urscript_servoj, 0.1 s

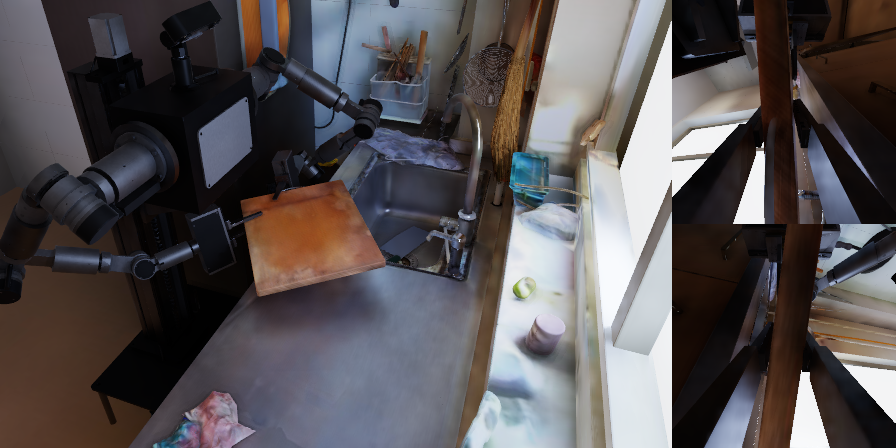R joints 52 -88 -129 -97 134 30 99, 120 55 59, 58 81 8, -21 5 98, 19. L joints -148 -78 -76 -104 100 112 -31, 132 141 63, 21 -98 6, 20 -2 -98, 22. Camera 701 -946 822, -28 78 -56, 94 34 0
servoj([0.9010, -1.5351, -2.2595, -1.6958, 2.3438, 0.5228, 1.7229]) # right
rq_move(201) # right
servoj([-2.5760, -1.3672, -1.3276, -1.8090, 1.7388, 1.9521, -0.5425]) # left
rq_move(194) # left

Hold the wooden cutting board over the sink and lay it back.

servoj([0.9210, -1.4854, -2.2511, -1.7284, 2.3601, 0.5223, 1.7682]) # right
rq_move(255) # right
servoj([-2.5777, -1.3894, -1.3545, -1.8322, 1.7020, 1.9292, -0.5330]) # left
rq_move(255) # left
